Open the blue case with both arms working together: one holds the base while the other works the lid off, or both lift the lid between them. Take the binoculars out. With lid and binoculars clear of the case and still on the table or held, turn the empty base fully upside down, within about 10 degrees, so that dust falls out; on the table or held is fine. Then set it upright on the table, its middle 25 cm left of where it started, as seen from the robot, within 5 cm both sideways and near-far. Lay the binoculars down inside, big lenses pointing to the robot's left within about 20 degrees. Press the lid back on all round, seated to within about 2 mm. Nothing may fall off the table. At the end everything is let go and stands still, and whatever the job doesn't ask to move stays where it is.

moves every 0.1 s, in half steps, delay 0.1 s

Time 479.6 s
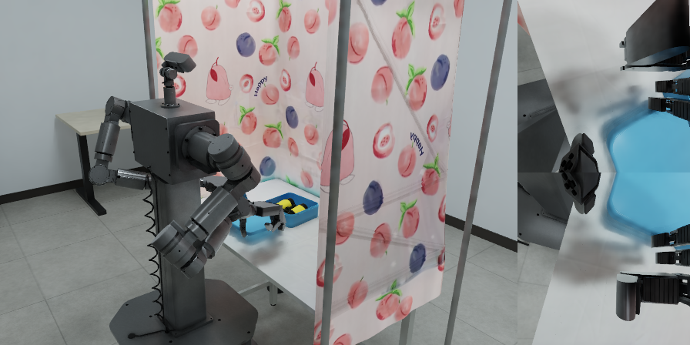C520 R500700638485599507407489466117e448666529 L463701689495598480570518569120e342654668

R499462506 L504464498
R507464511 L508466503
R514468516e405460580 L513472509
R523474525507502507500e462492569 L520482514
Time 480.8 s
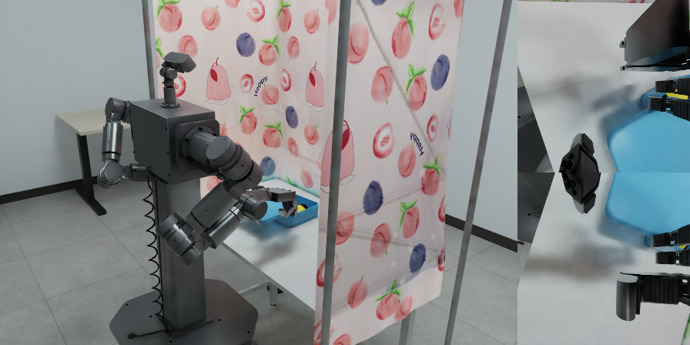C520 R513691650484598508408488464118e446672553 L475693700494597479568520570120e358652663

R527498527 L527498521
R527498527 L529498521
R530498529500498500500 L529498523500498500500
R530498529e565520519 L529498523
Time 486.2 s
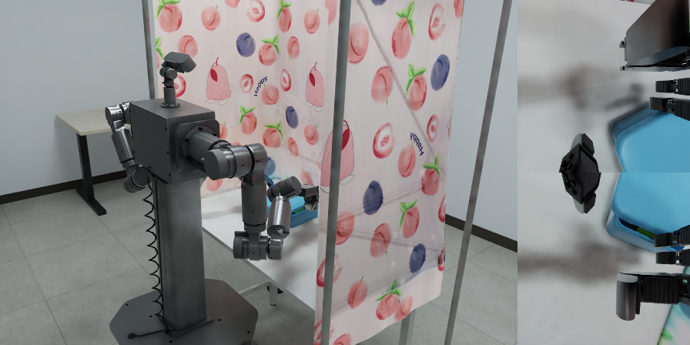C520 R538697674485599507411489455119e507676561 L494701722497598478561519577121e380662676

R494500503 L502500496
R496500500 L502500496
R496500500
R494500503 L502500496
R496500502 L500502496
R496500502
R494500503
R496500500
R496500502 L502500496
R494500503
R496496500 L502496496
R496492500 L502494496
R496492502 L502492496
R496490502 L500492498
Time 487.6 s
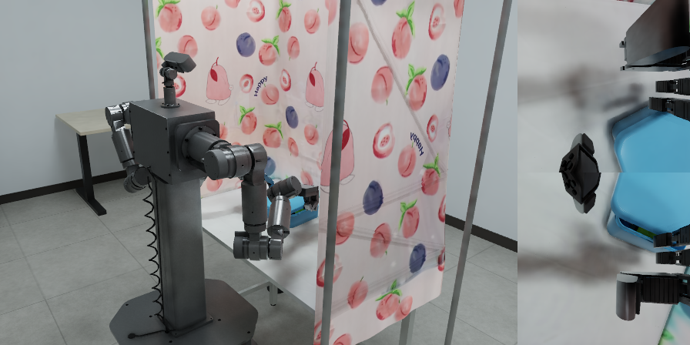C520 R538697673484599506411488455119e507676561 L494701722497597478561519577120e380661676

R500494504 L506496499
R507498505 L512498501
R511498507e528488499 L516498500
R511498507e530488498 L516498500
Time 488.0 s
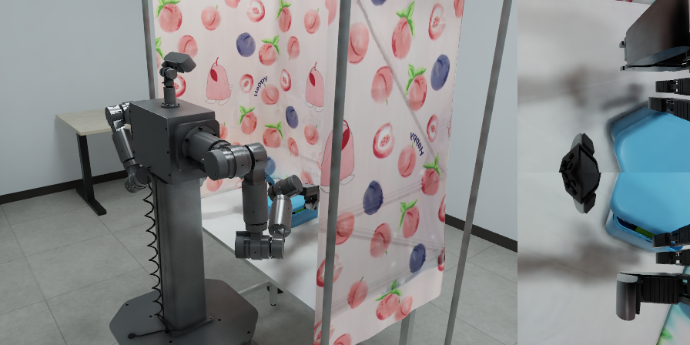C520 R539696674484598506411488455118e509675561 L495700722496597478561520576120e381661676

R513498505 L514500500
R511500505 L514500502
R511500507 L516498502
R509500507 L516498502
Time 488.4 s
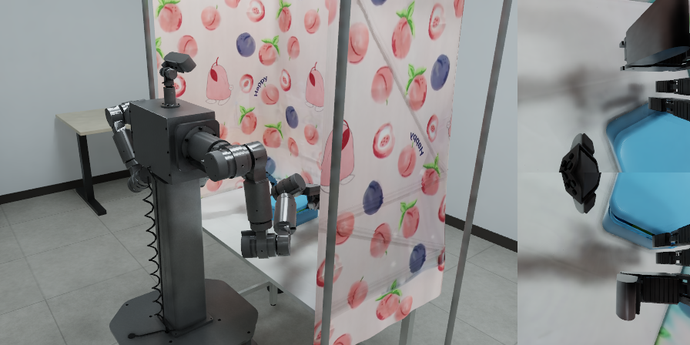C520 R542696675484599506411488455118e513673561 L498700723496597478561520576120e384661677

R507504505 L510498501
R504508504e520490496 L508496499
R502510504e520490496 L508496499
R506508503 L508496499
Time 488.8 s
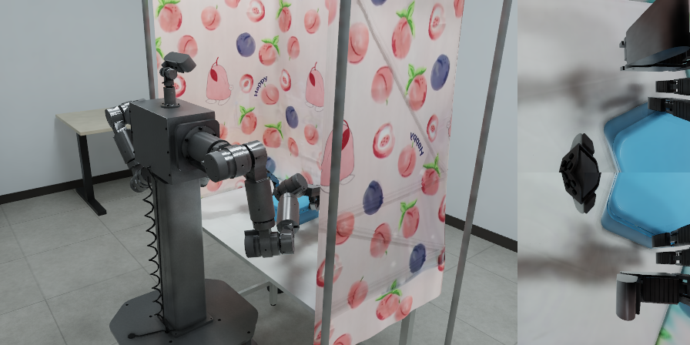C520 R544697675483598506411488455118e516672561 L501700723496597478561520576120e386660677

R506504499 L509498493
R507498493 L511500489
R507496491 L513500488
R507496493 L513498488
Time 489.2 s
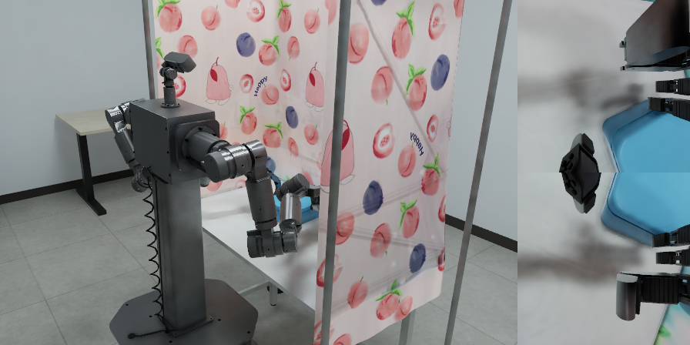C520 R546698674484599506411488455118e518671560 L502700722496597477561520576119e388660677

R504504498 L507504493
R500510500e513492492 L505510495
R498512500e513492492 L504512496
R502514500 L502512496
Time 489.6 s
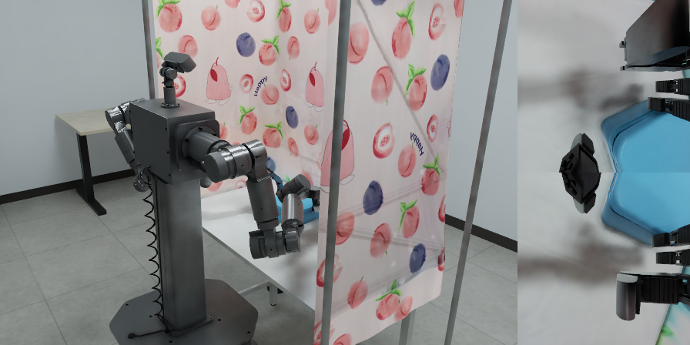C520 R547699674484598507411488455118e520670559 L504700722497597478561519577119e389660678

R499508494 L492508499
R498500486 L482504502
R500502480 L480502504
R502500480 L479500509
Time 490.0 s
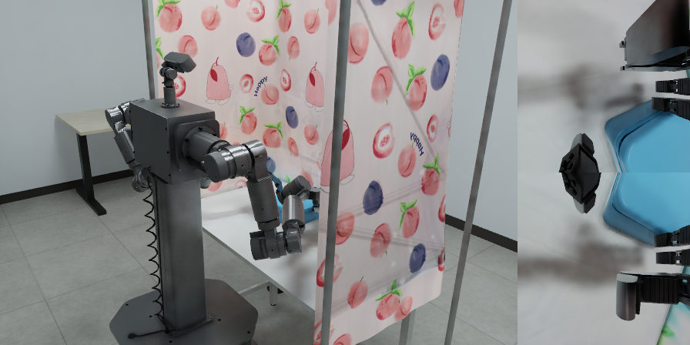C520 R547699672483598507412488455120e520669556 L502701721497597477562520576122e387661679

R503498477 L477500509
R505498475 L475500511
R507496471e521484469 L467496512
R508492469e524478465 L459490513
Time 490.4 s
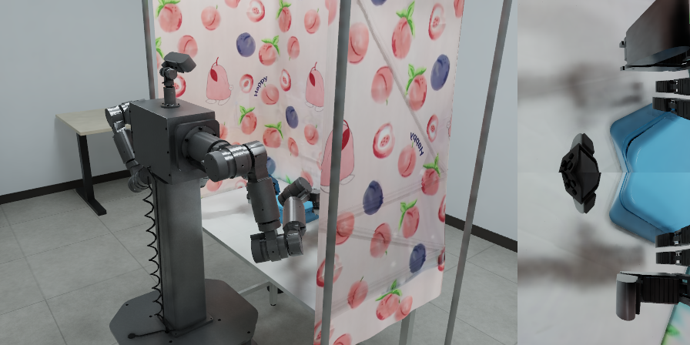C520 R547699668482598508412487454120e521668552 L498700722497597476562521576123e383662678

R508494479 L475494507e476510505
R501498494 L494500501e491510509
L498502504
hold
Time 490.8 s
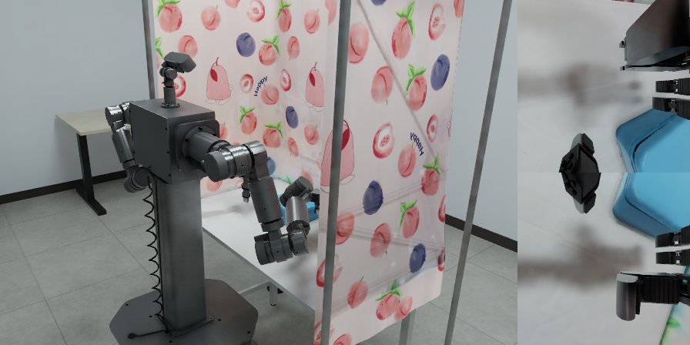C520 R548698664483598508412488454120e524666548 L494699724497597475562521576123e379663678

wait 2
R490500501 L503500488
R478502501 L507498477
R474502501500502502500 L509496473
R474502503 L509496473500502500500
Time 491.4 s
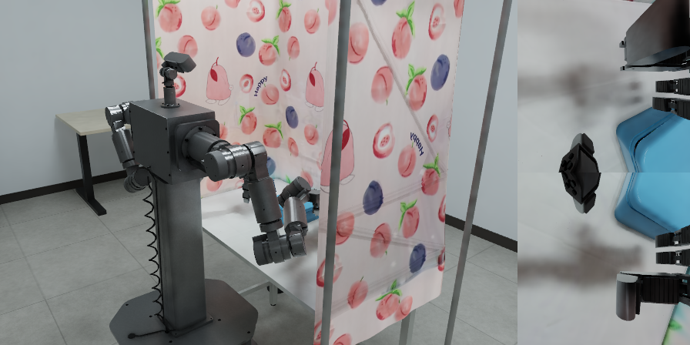C520 R545698664482598508412488455120e522667548 L494699721497597476562521576123e379662677

R481504506 L508500479
R487504510 L511504487
R491502511 L509502491
R493502509 L507500493
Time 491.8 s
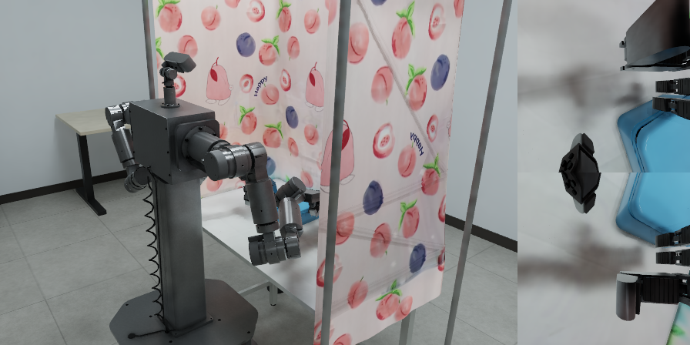C520 R542699666482598508412487455120e519669550 L496700717496597476563521575123e380661675

R495500507 L505500493
R495500507 L505500493
R495500507 L505500493
R493500507 L507500493
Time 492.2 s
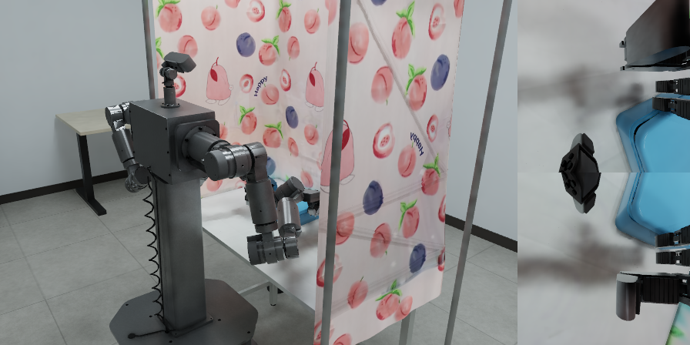C520 R541699667483598508411488455120e518670552 L497700716496597477562520575122e381660675

R493500507 L507500493
R493500507 L505500493
R493500505 L503500494
R494500503 L502500496
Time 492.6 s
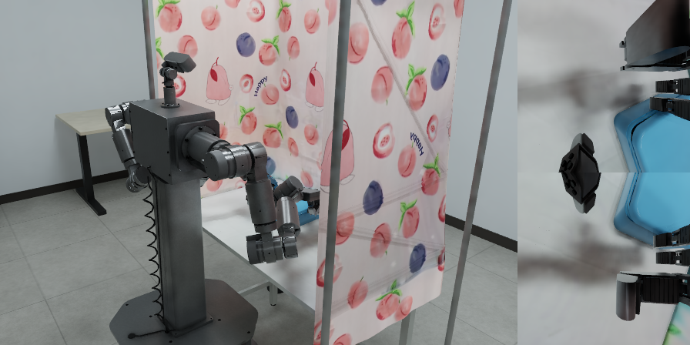C520 R541699668484598507411489456119e517671553 L498700717497598478562519576121e382660674

R494500503 L502500496
R494500503 L502500496
R494500503 L502500496
R494500503 L502500496
R494500501 L502500496
R494500501 L502500496
R494500503 L500502496
R494500503 L499502494
R494500503 L502500496
R494500503 L502500496
R494500503 L502500496
R494498503 L500496496
R494494503 L500492496
R494492503 L501490494
R494492501 L502490496
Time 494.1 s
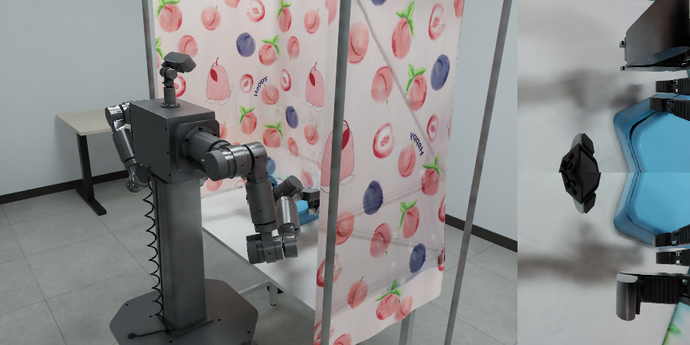C520 R541698668484599507411488456119e517671553 L498699716496598478562519576120e382659674

R488496503 L496494498
R485498506 L490498499
R483498506 L488500499
R483500506 L488500499
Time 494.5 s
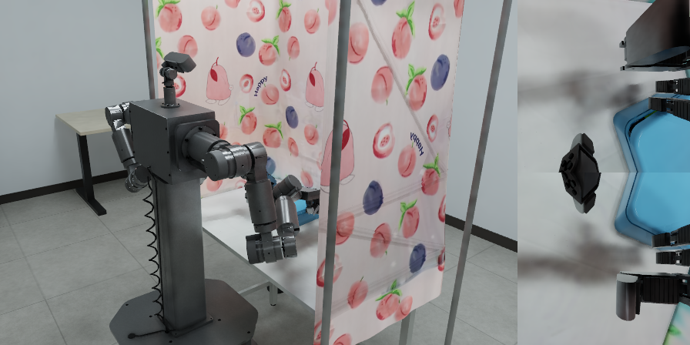C520 R539698668484598506411488456118e517671554 L497697717496598478562519576120e381659673

R487502506 L490504499
R491502505 L494508499
R490504503 L496508498
R490504503 L496508498
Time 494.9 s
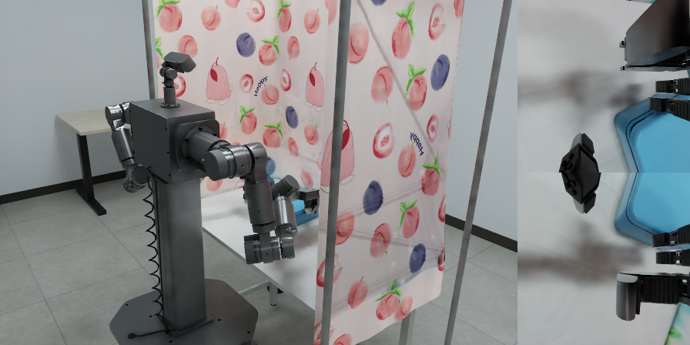C520 R538698668484598506411488456118e515672555 L495698717496597478562519576120e379660674

R492506503 L498510496
R492508503e484508500 L500512498
R492508503e484508500 L500514498
R492510503 L498514498
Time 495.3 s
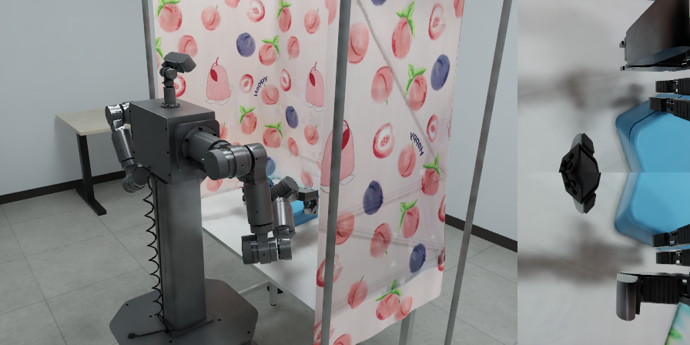C520 R537699669484599507411489456118e513673555 L494701717496597478562520576120e378661675

R504504502 L501506506
R514500498 L504500514
R518500496 L502498518
R522500495 L502498520
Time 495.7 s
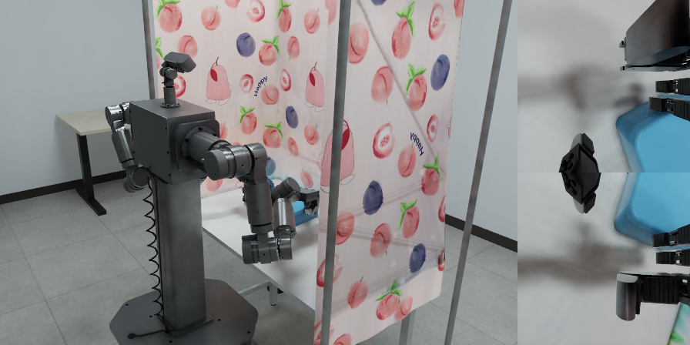C520 R538700669482598508411488455119e514672554 L495702718497597477562520575121e378663677

R526498495 L501496522
R526496495 L499496522e498514520
R521490477 L482492520e484514516
R514486462 L464492520
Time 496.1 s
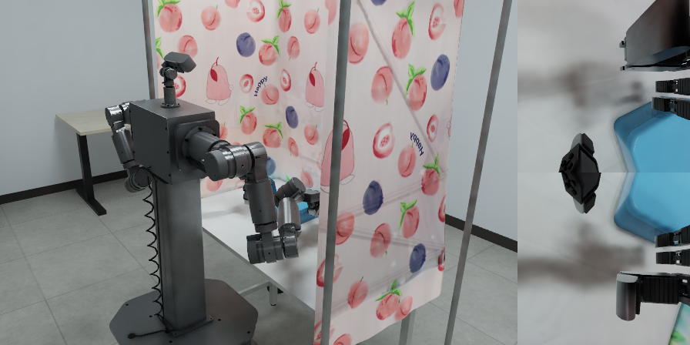C520 R542699668482598508412487455120e518670552 L494700722497597475563521575122e379664679

R507492475 L477494509
R501500494 L494500501
hold
hold
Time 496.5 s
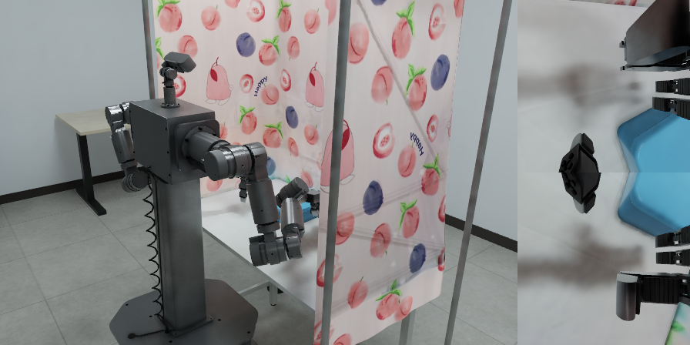C520 R544698663482598507412487455121e520668549 L491699724497597476563521575122e374665679

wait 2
R521498522500502500500 L462498484
R540498546502504502500 L426496470
R547500553502506504500 L415496464
R547498553 L415500462500502500500
R545498553500504504500e532478553 L416504457500506500500
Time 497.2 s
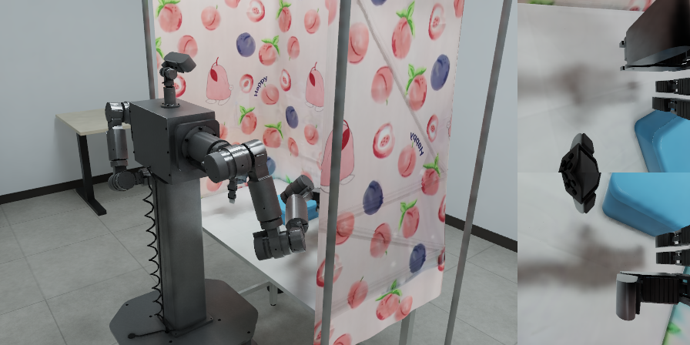C520 R551699672480598508411486457121e524667557 L476698717497597476563521575123e361663675

R543502555 L414506456500506502500
R517512542 L416508454500506502500
R494524533502502500500 L420506453500508500500
R483516526 L420508451498510502500
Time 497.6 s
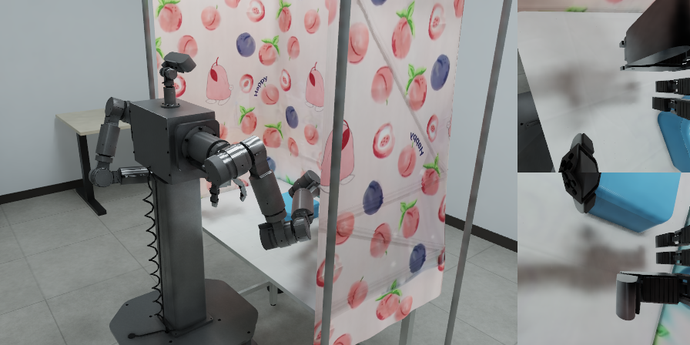C520 R558700682479597510410485459121e527664567 L459699708496597477567520572123e340659675

R482508520e494502519 L418508453500510502500
R483502528500494500500e509490523 L452504471
R490500535500490500500 L487502491
R487498546500482502500
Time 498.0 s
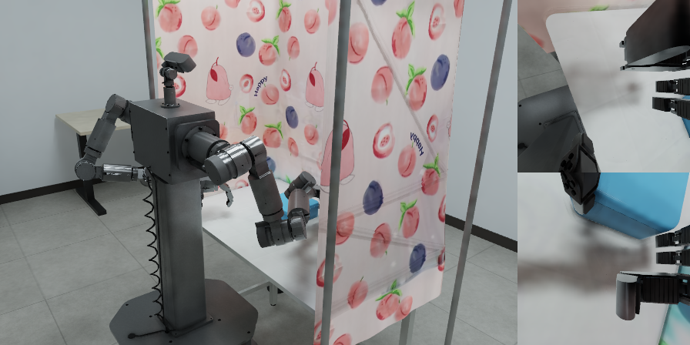C520 R555703687479597509411485457121e526664572 L446701700493597477570521568123e325654679

R488498552500476500500
R490500552500474500500
R488498552500472500500
R486496550500472500500
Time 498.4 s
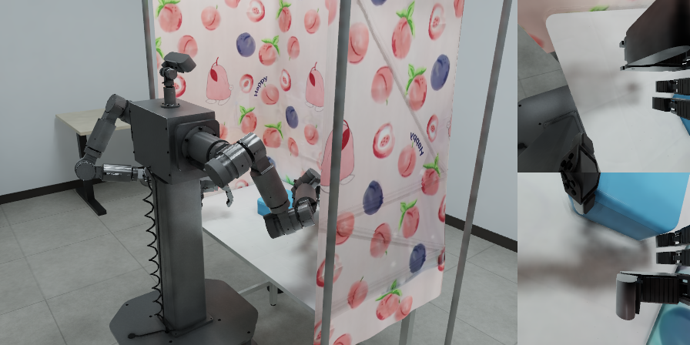C520 R552703698477597505420484442121e532656579 L446701700493597477570521568123e325654679

R486500548500472500500
R480496551502472500500
R476494551502472500500
R477496543500476500500
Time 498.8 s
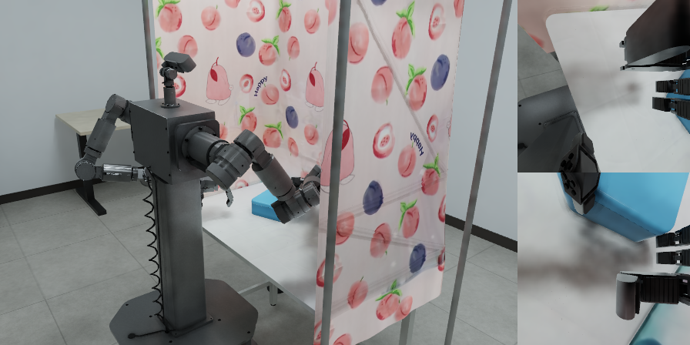C520 R547703709476597500434484426121e537645590 L446701700493597477570521568123e325654679

R482500532500480500500
R485496508500486500500
R490498485500490500500
R499500458500498500500e521524443
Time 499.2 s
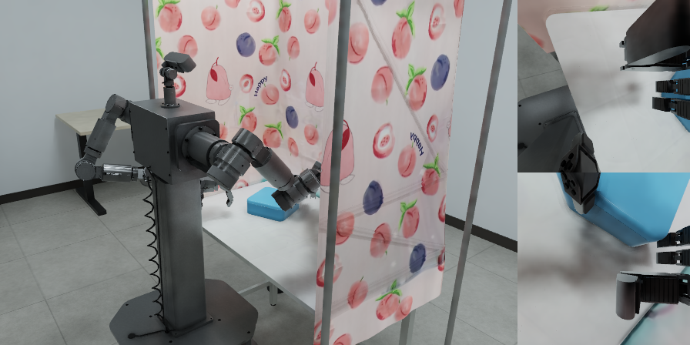C520 R543702714476597497445484418122e537638597 L446701700493597477570521568123e325654679

R505500437500506500500e528532416
R502500417503512494500
R489494409505518495500
R481496404506522499500
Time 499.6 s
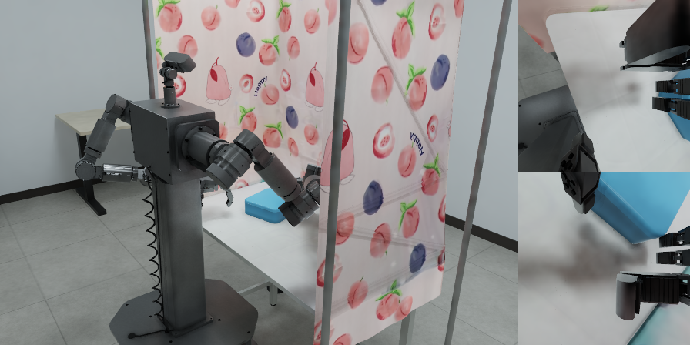C520 R542701700477597501440487421123e542644580 L446701700493597477570521568123e325654679

R476494402506522499500
R469494407506526499500
R463492412506528499500e414586403
R442492436506530499500e378602440
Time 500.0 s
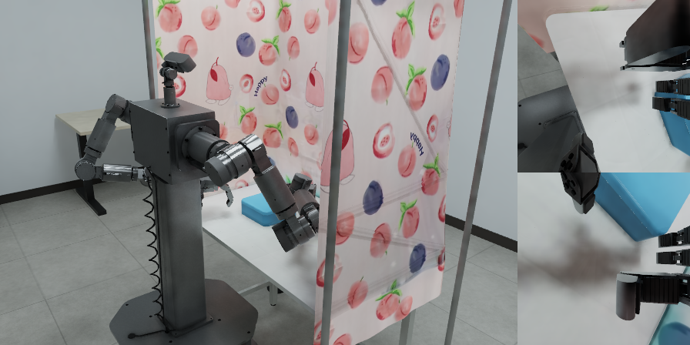C520 R536698680480597510427492432123e534657559 L446701700493597477570521568123e325654679

R425496459506536503500
R417494482506538501500
R418494491504538500500
R419492495504536500500
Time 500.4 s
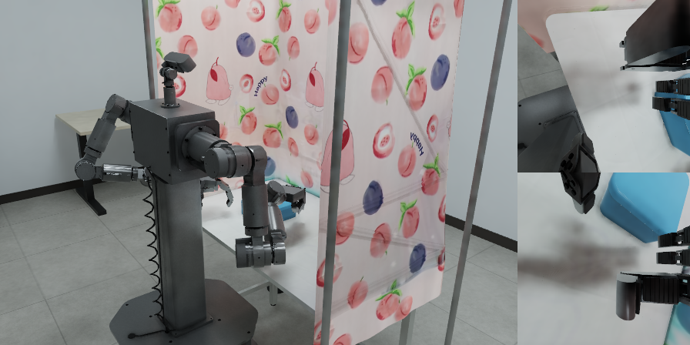C520 R522697672485597519412495454123e503676553 L446701700493597477570521568123e325654679

R417490498504538500500e260510532
R453496497502522500500e341496519
R490500499
hold
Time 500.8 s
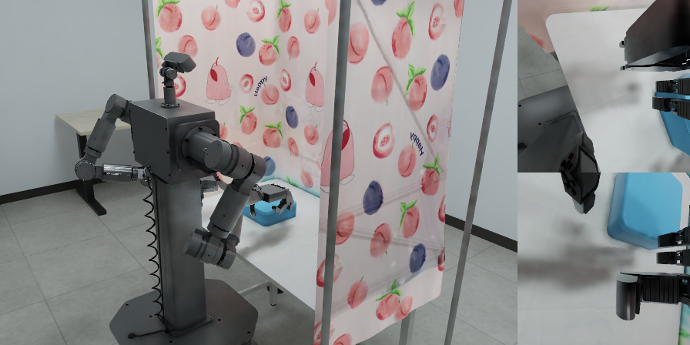C520 R509696672489597523404496471123e469680558 L446701700493597477570521568123e325654679

hold
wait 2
R530504498500490500500 L509510527498486496500
R562508497498482502500 L518518552495474491500
R570512500498482502500 L528518553495476493500
